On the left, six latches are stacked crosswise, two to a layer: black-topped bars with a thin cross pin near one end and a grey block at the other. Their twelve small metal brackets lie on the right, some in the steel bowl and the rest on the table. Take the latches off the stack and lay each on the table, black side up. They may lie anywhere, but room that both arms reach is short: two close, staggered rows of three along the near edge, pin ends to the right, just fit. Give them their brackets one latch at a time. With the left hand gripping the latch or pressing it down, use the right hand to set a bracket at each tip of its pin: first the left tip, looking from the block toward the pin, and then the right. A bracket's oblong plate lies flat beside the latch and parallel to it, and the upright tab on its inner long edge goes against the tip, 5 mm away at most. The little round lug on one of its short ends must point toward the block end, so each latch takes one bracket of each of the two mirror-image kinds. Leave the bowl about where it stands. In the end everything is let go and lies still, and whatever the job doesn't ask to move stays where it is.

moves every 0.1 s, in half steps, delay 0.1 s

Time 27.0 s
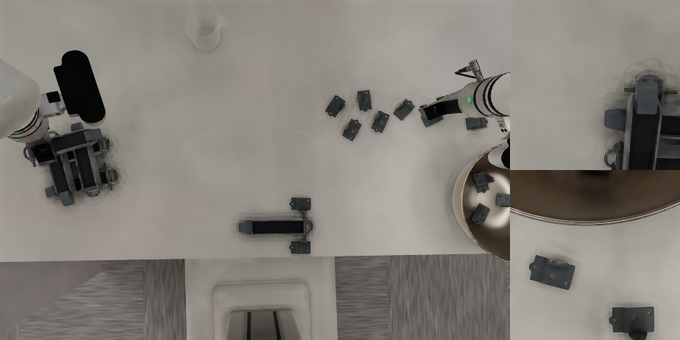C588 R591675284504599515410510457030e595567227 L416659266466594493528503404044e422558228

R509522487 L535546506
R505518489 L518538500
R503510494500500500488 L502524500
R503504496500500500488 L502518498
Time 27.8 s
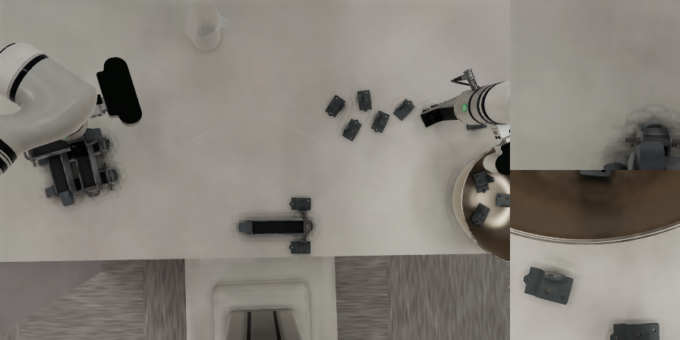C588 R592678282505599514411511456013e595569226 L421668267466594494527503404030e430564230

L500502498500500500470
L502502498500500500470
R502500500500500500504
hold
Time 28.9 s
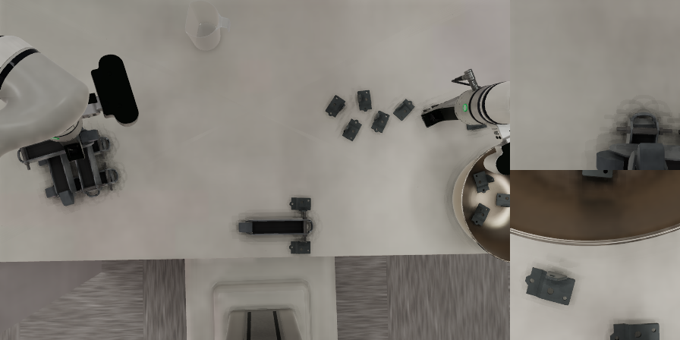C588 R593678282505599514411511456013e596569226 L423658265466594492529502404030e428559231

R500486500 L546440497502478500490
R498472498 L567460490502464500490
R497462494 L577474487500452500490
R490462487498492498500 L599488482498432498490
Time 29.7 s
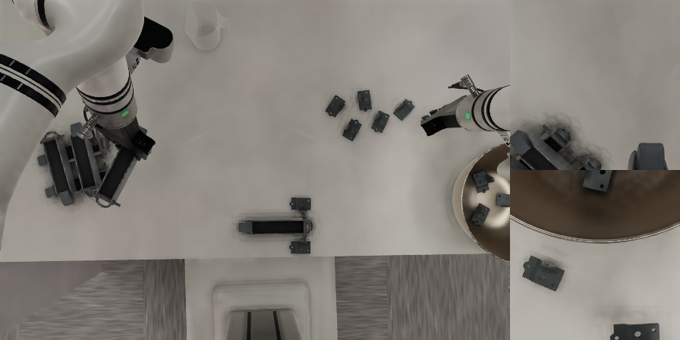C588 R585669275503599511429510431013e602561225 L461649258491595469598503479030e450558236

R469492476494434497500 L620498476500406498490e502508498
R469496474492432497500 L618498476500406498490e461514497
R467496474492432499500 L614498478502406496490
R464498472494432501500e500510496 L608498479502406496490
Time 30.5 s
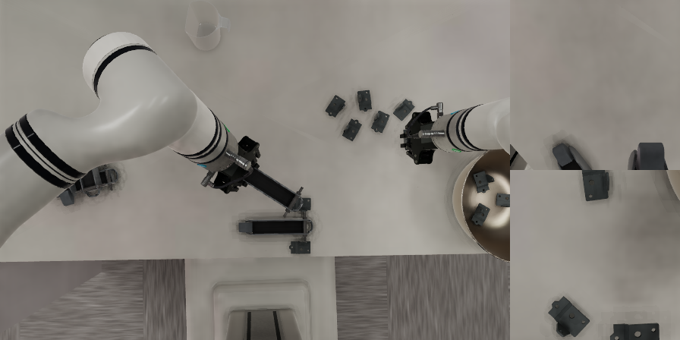C588 R573668265498600502518503402013e602561225 L506649250528595486539502592030e441566232

R462500470497432504500 L575524485504446498490e523538487
R460500470497432504500 L557544489502456500490e530546482
R464500472497432504500 L549558490502466500490
R462500472497432506500e494514499 L528576495502478500490
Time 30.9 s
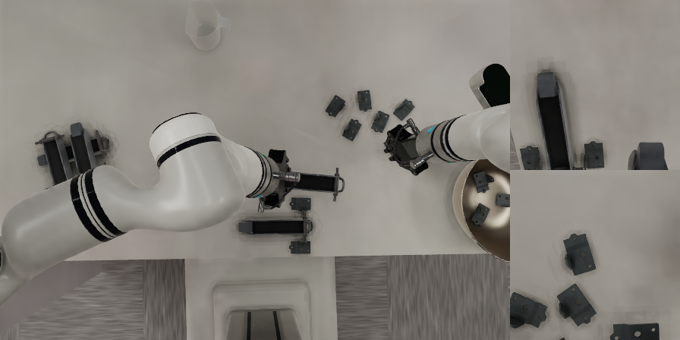C588 R566668259495600498565501424013e601562225 L518658248531595498504500600030e444574229

R462500470497432508500e494516497 L518586496502488500490
R464504468497432508500 L506574499500492500490
R462502470497432508500 L506556497
R460500469499436508500 L502540500
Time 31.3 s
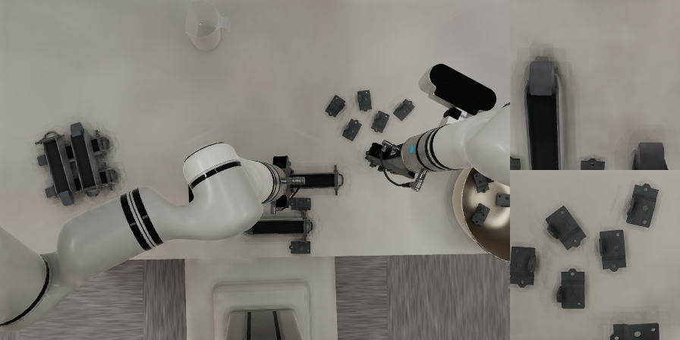C588 R559668253492599492596506472013e600563226 L520674247531595501498500600030e448581224

R458500467499440510500 L502530498
R460500469499456508500 L504518500
R460500470501472506500 L502514502
R469500479500484504500 L502510502e507492507
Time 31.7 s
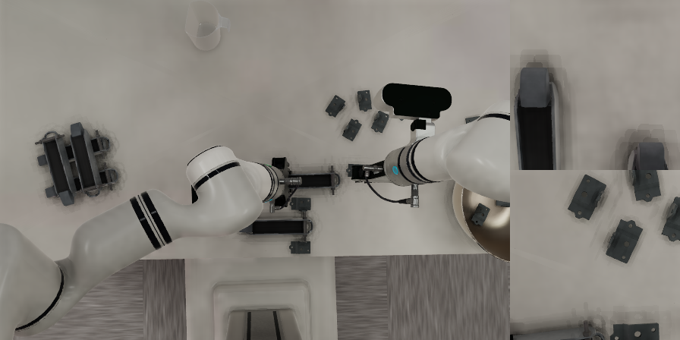C588 R552668247489599489599511499013e599564226 L520678247531595501498500600030e450583223

R480500486500494502500 L502506500e505488509
R489500495 L498502502
R494500497e498510498 L498504504
Re498510496 L498502504
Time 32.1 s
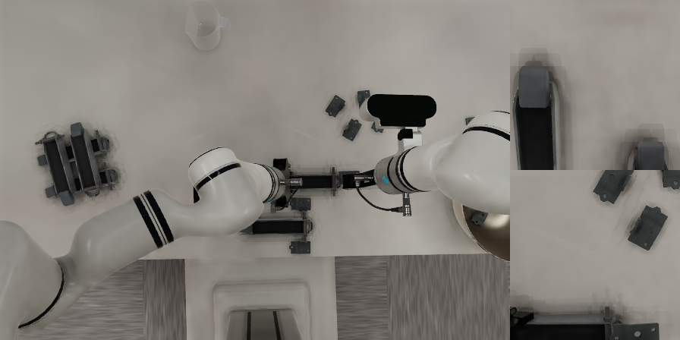C588 R550668246489599489599511501013e598565226 L521678247532595500498500600030e450582224

R498502496 L498502502
R496500498 L498500502
R496500500
hold
hold
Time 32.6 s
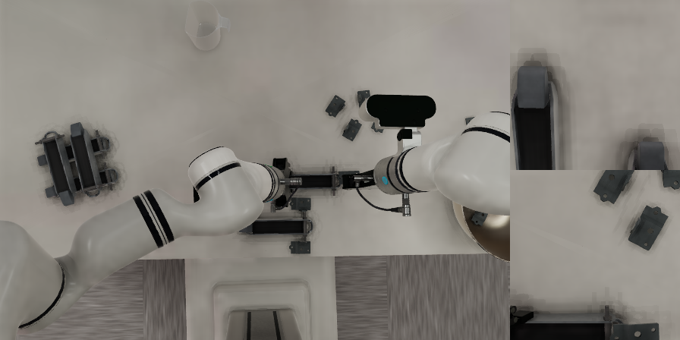C588 R550669245489599489599511501013e598565226 L521678247532595500498500600030e450582224

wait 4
R493494513
R485490524
R469486544
R460486555
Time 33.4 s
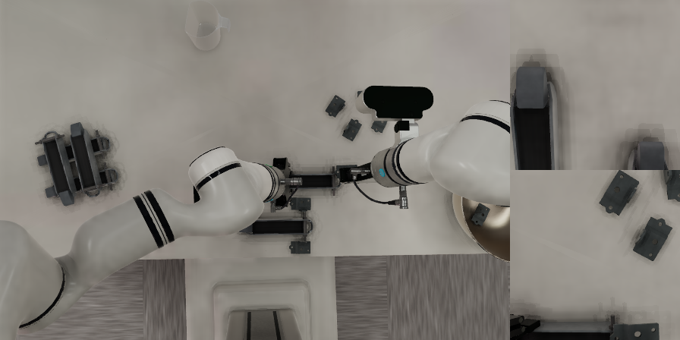C588 R547667253490599489599511501013e593566229 L521678247532595501498500600030e450582224

R465508542
R476532521
R488538503
R492534497
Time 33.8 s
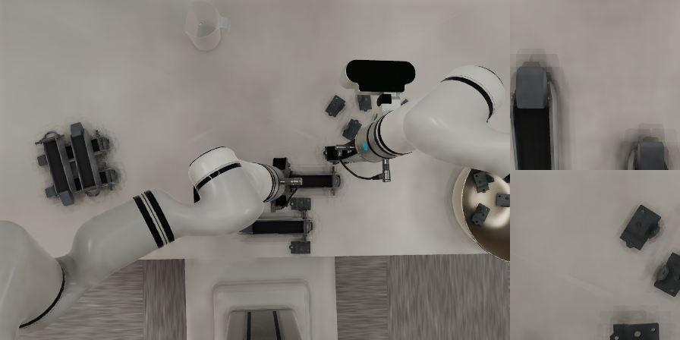C588 R543671257489599489599511501013e586568231 L521678247532595501498500600030e450582224

R498528496
R499524494
R501518490
R500514486
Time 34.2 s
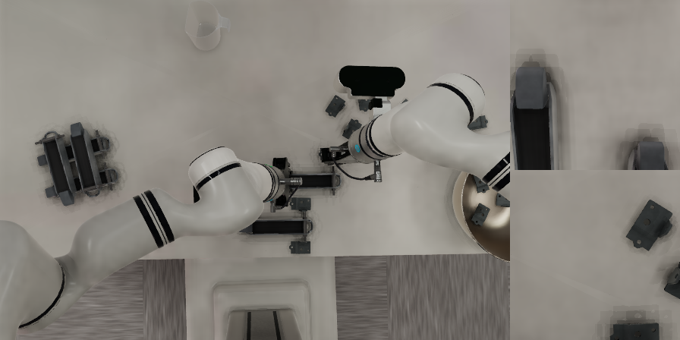C588 R542676256489599489599511501013e584571230 L521678247531595501498500600030e450582224

R501510488
R501510490
R501508492
R499508494
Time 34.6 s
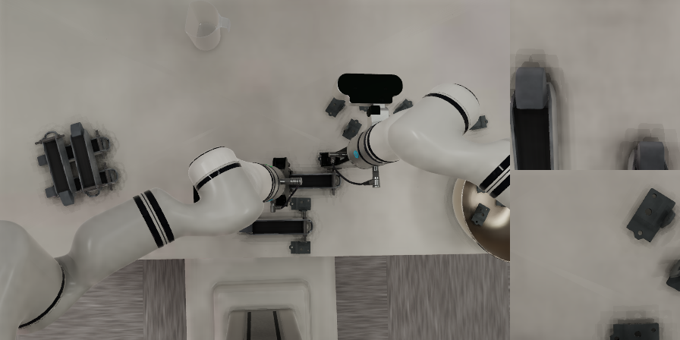C588 R543677255489599489599511501013e584572229 L521678247531595501498500600030e450582224

R500504498
hold
hold
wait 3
R502502498500500498518
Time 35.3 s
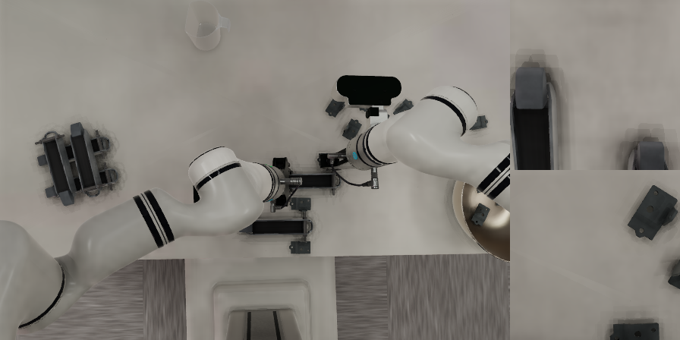C588 R542678255489599489599511501013e584572229 L521678247531595501498500600030e450582224

R502500498500500498518
R498498500500500500513
R498496502
R500480504
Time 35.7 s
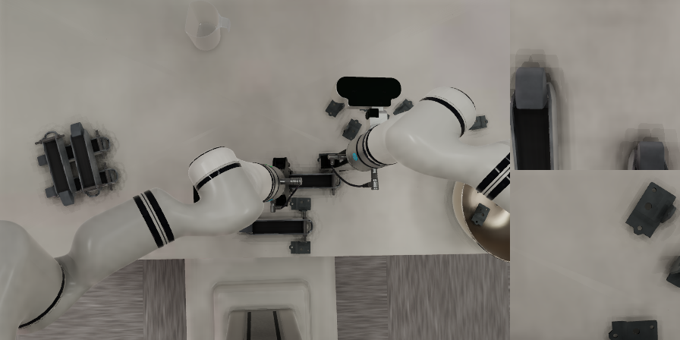C588 R543678254490599489599511501030e585571229 L521678247531595501498500600030e450582224

R503466506
R515454524504488500500
R527450539508476499500
R537460558518442500500
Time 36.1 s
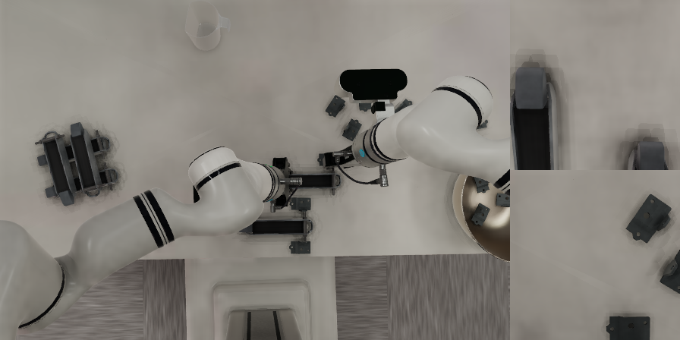C588 R546669259491599491598511519030e587567231 L521678247531595501498500600030e450582224

R542474565524410497500
R545486571525400493500
R545494573525398491500
R547498575523398487500e500502498
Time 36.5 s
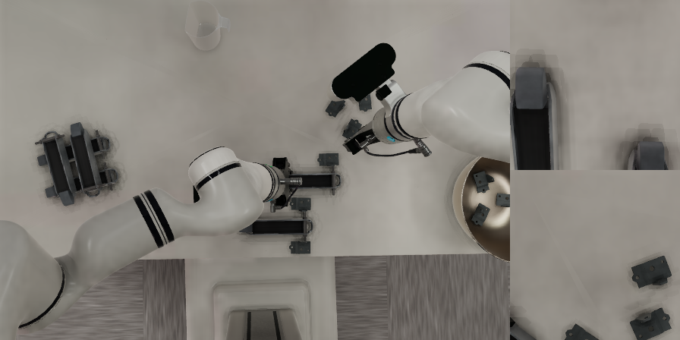C588 R553667271496600503564500577030e588564232 L521678247531595501498500600030e450582224

R547498573522398483500e498506498
R542508564516408482500
R540514562514418480500
R524522546509452489500
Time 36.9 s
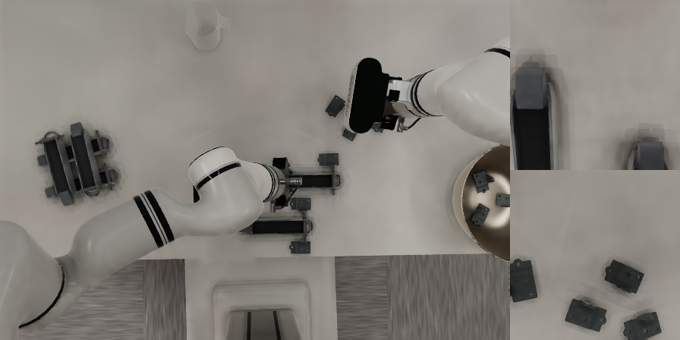C588 R564668287503599517493484598030e586565232 L521678247531595501498500600030e450582224

R511528525503482496500
R499518508
R492506501
R494500501
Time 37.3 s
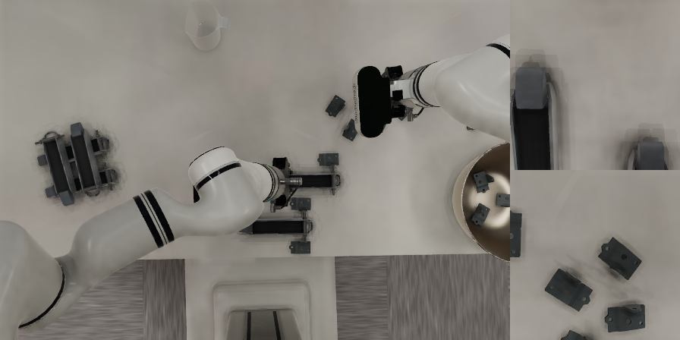C588 R565671289504598518488483598030e584567232 L521678247531595501498500600030e450582224

hold
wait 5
R488510499
R478522499
R470530498
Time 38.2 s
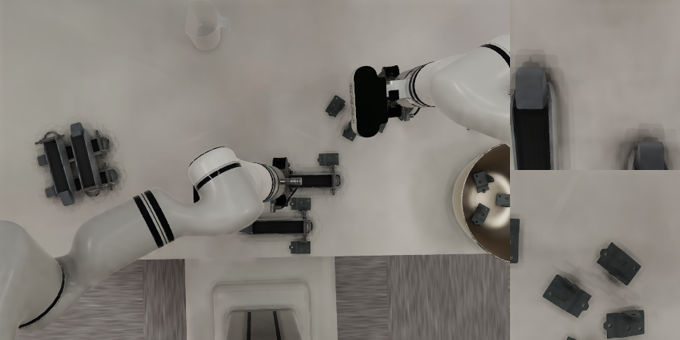C588 R562674289503598518488483598030e580568232 L521678247531595501498500600030e450582224

R470532498
R475524497
R479516496
R492508499500500500488
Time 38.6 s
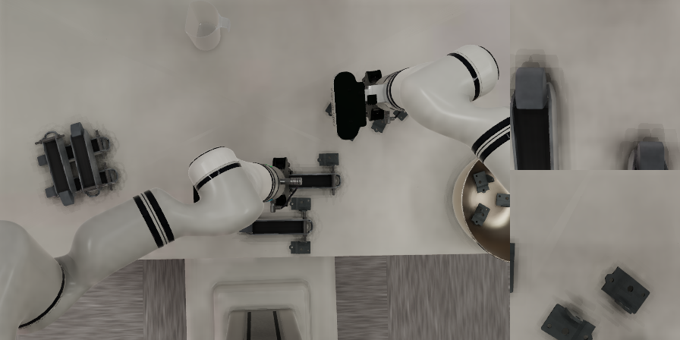C588 R558678289504598518488483598030e575571232 L521678247531595501498500600030e450582224

R496502498500500500488
R502500500500500500492
hold
R506500501
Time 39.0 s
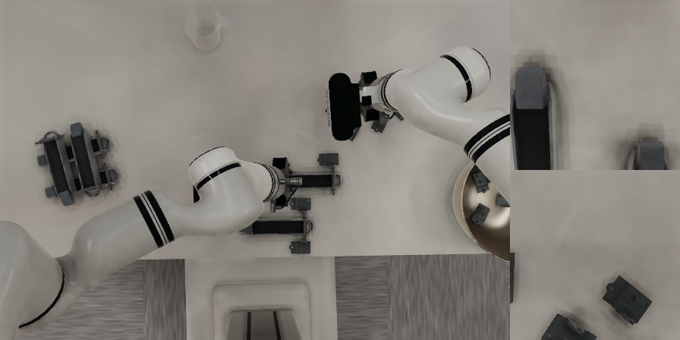C588 R557678289503598518488483598019e574571232 L521678247531595501498500600030e450582224

R504500502
hold
R502500500500500500490
R500500500500500500490
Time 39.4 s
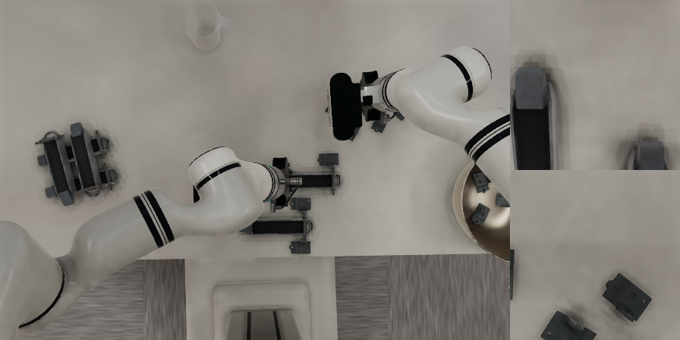C588 R557678289503598518488483598015e574571232 L521678247531595501498500600030e450582224

R500500500500500500494
hold
hold
hold
R500500500500500500505
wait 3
R500484498
R500468498
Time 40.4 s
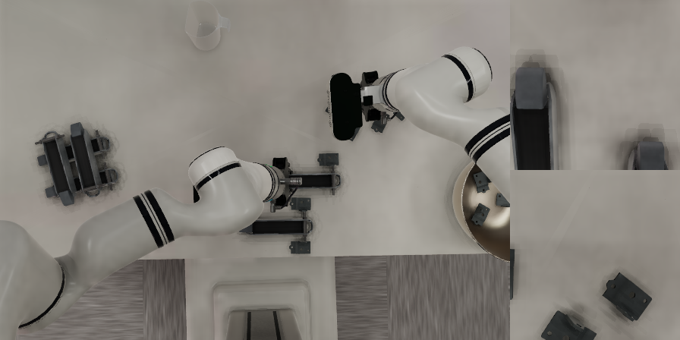C588 R556676288502598517488483598012e577569232 L521678247531595501498500600030e450582224

R504456483500506500500
R502452466500514498500
R495462444496546500500
R492474430494576503500
